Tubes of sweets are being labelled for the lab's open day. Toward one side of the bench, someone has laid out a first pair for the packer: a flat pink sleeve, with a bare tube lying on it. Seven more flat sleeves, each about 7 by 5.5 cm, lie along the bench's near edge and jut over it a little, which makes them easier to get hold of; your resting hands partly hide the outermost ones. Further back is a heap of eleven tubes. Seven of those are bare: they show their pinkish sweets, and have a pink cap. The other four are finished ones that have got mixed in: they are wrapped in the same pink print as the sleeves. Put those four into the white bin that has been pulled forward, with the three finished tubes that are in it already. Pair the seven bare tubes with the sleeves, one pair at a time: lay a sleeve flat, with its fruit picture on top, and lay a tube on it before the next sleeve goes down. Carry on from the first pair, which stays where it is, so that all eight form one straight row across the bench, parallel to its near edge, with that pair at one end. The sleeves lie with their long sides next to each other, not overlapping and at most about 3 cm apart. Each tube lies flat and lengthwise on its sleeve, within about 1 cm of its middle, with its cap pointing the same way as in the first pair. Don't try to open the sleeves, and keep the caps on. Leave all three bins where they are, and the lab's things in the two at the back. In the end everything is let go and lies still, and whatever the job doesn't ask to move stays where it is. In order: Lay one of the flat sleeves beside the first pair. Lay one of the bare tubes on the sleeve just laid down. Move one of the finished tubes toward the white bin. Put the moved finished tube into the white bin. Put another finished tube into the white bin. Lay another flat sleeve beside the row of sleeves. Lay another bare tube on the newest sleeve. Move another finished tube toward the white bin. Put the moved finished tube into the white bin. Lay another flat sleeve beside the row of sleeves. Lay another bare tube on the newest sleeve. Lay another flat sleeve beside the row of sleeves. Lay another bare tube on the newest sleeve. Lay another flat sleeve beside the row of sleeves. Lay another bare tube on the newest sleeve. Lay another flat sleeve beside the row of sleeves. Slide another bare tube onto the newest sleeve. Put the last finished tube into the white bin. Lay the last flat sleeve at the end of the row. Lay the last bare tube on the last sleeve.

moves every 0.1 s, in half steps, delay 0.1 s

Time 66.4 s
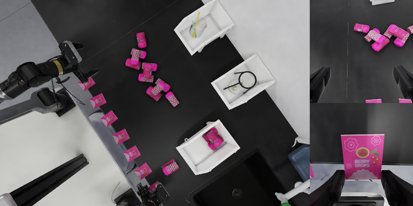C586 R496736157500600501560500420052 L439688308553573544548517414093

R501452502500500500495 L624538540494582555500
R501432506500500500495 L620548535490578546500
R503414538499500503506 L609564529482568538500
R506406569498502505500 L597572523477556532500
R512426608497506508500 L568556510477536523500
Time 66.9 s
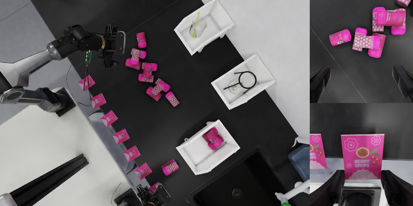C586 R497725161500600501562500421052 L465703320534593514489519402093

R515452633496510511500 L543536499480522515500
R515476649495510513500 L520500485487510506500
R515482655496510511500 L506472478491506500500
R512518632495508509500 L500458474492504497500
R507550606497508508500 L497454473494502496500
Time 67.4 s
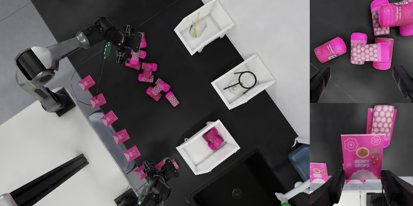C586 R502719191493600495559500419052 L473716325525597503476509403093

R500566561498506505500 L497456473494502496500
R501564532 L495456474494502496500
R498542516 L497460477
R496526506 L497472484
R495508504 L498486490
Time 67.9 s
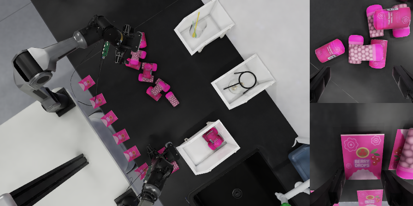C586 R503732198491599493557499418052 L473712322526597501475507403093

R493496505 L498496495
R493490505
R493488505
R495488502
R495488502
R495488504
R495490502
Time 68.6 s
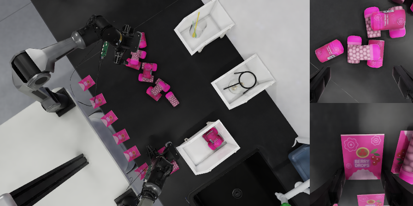C586 R503734198491599493557499418052 L473710322526596500475507403093

R496490502
R498492501
R500494500
hold
hold
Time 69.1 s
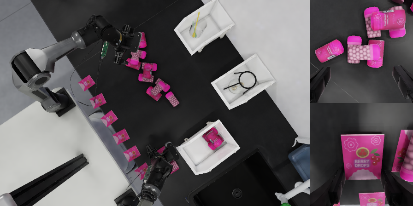C586 R503733199491599494556500417052 L473710322526596500475507403093

hold
hold
hold
hold
R500500500500500500514 L507524495500496500500
R500500500500500500508 L513544490500494500500
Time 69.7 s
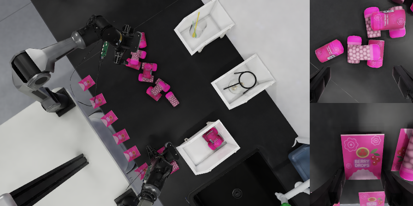C586 R503733198491599494556500417057 L472711321526597500475507403093

R500490500 L523568488500490500500
R500478500 L528584490500488500500
R507458506 L524582496500490500500
R516444512504500498500 L519570503500492500500
R547432532509498492500 L513550505
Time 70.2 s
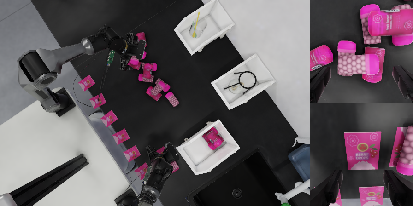C586 R503728199491599494557500418060 L476723318526597501479506403093

R574428549513498485500 L511536506
R602430564518498481500 L507522506
R616438571518498477500 L504514505
R623446573518498477500 L502508504
R626446574518498477500 L502508504
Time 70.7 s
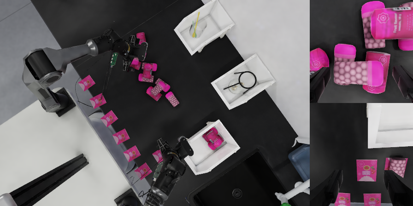C586 R519714211500600506557504418060 L477728318526596501480507402093

R628442577519498474500 L502508504
R630440578521498473500 L502508504
R630442578523498473500 L499506503
R634444581524498470500 L499504503
R612452567521500473500
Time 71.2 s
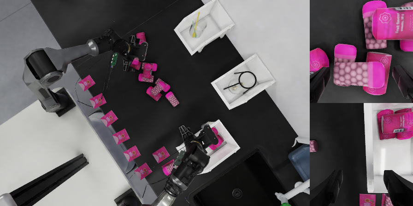C586 R545705229514597519558507419060 L478729319526596501481507402093

R590458550518500477500
R558466527512500484500
R537468514511498484500
R526468508510498487500
R523466507510500487500
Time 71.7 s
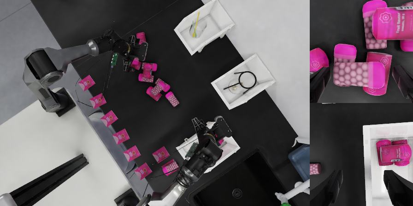C586 R554704235518596522558508419060 L478729319526596501481507402093

R523466507510500487500
R521466508510500487500
R518470507509500490500
R513476505507500490500
R508480503506500493500
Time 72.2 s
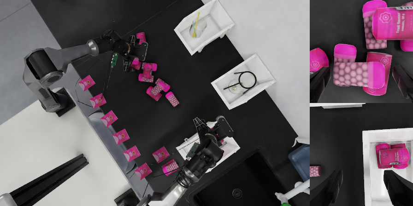C586 R555703235521595524559508419060 L478729319526596501481507402093

R505486502
R503492501
hold
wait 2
L500500500500500500493
L500500500500500500493
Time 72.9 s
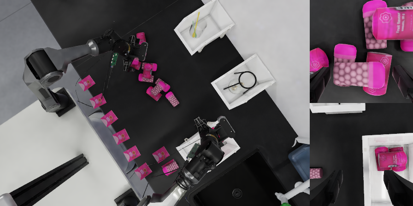C586 R556701236523594526559508419060 L478729319526596501481507402090

L500500500500500500486
L500500500500500500486
L500488500500500500486
L499476498500500500486
L502454484500504500486
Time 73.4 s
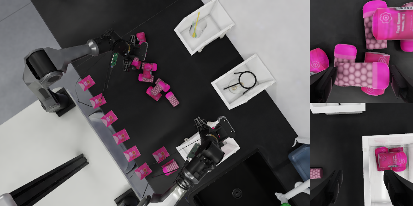C586 R556701236523594526559508419060 L478729319526597501481506402074

L507432471500506500493
L522426425500516500493
L534434383500524500493
L541458349501530502490
L544474337501532502490
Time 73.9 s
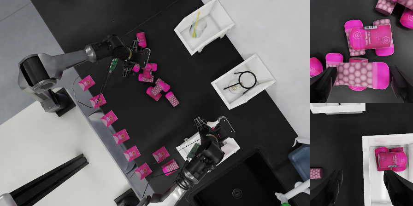C586 R556701236523594526559508419060 L482719303525597498470506405074

L542488336501532502490
L538494337498532501490
L538494337500532500490
L541492338500532500490
L543494339500532500490
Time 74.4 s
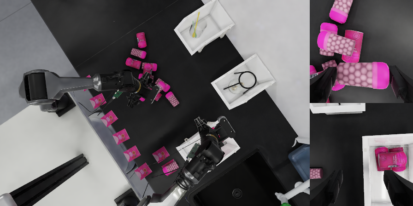C586 R556701236523594526559508419060 L490718271524597493450506414074

L543496339500532500490
L543496339499532498490
L541496338499530498490
L541498338499530498490
L541500338500532496490
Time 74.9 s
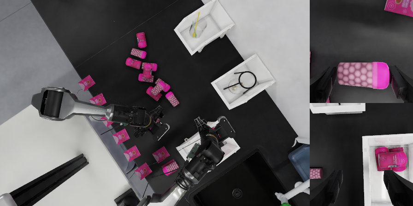C586 R556701236523594526559508419060 L500720237522597487432505427074

L540506341500532496490
L539508343499532494490
L530508378500524496490
L522504410500518496490
L512490453498510496490
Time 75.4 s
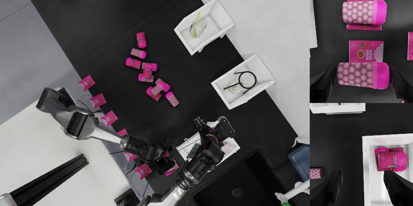C586 R556701236523594526559508419060 L507728204518597482417505445074

L510474483498504495490
L507466495499500492490
L505460498499500492490
L505462498497500493490
L506462499497500493490
L505464498497500493490
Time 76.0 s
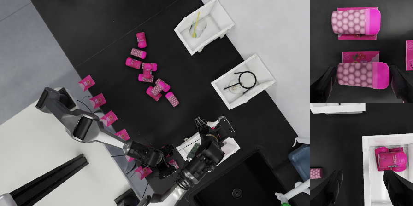C586 R556701236523594526559508419060 L508729202518597482416506446074

L503472497
L501484497
L502494499
hold
hold
